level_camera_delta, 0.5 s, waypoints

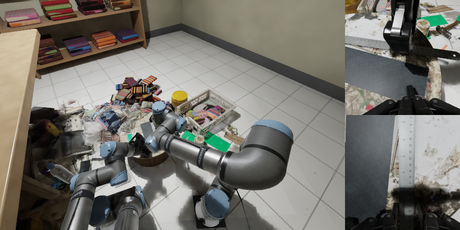R -70 818 503, 0 100 0, 88 0 47, 37. L -147 819 434, 49 77 41, 64 0 -77, 0. Camera 846, 0 75 66, 100 0 0

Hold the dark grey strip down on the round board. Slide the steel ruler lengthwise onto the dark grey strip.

R498503500500500500496 L500500500500500500499
